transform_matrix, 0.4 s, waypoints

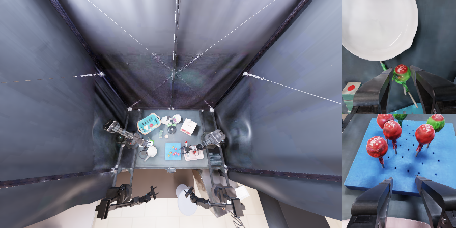R -134 -98 29, -11 88 -47, 99 14 1, 32. L -67 265 62, 0 -14 -99, -1 99 -14, 25. Camera -252 44 1246, 44 -3 -90, 0 -100 3
right matrix: -0.074 0.991 -0.114 -0.134 0.461 0.135 0.877 -0.098 0.884 0.013 -0.467 0.029; gripper: 0.032
left matrix: -1.000 -0.009 0.004 -0.067 -0.009 0.990 -0.141 0.265 -0.003 -0.141 -0.990 0.062; gripper: 0.025

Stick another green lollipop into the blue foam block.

right matrix: -0.071 0.991 -0.112 -0.133 0.468 0.132 0.874 -0.100 0.881 0.010 -0.473 0.028; gripper: 0.031
left matrix: -0.975 -0.208 -0.077 -0.067 -0.161 0.902 -0.399 0.231 0.153 -0.377 -0.914 0.074; gripper: 0.008
